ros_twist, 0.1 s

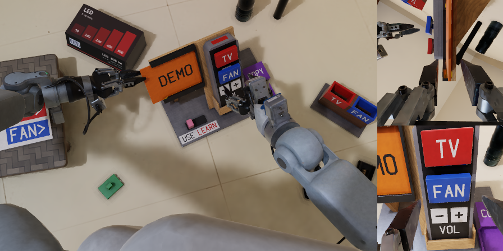R 491 -8 192, 65 49 -59, 60 -80 0, 72. L 451 242 205, 46 -86 -21, 71 50 -50, 26. Camera 101 41 1190, 24 5 -97, 20 -98 0

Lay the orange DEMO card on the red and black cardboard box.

right_twist: {linear: {x: 0.000, y: 0.000, z: 0.000}, angular: {x: 0.00, y: 0.00, z: 0.00}}
right_gripper: {position: 0.072}
left_twist: {linear: {x: 0.009, y: -0.039, z: -0.008}, angular: {x: 0.00, y: 0.00, z: -0.04}}
left_gripper: {position: 0.026}
